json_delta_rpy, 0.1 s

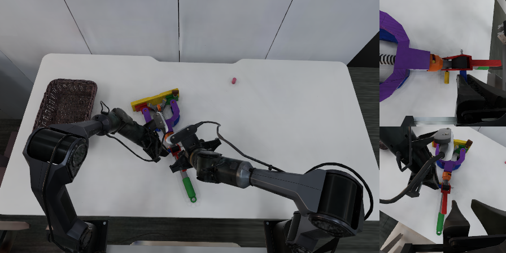R 242 -9 156, 46 17 -87, 50 -86 9, 37. L 269 81 69, -16 -60 -78, -84 -33 43, 13. Camera -9 15 903, 41 -3 -91, -1 -100 3

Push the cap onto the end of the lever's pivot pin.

{"right": {"position": {"x": 18.6, "y": -10.4, "z": 7.9}, "rotation": {"roll": -4.2, "pitch": -2.7, "yaw": 4.5}}, "left": {"grip": 0.00}}
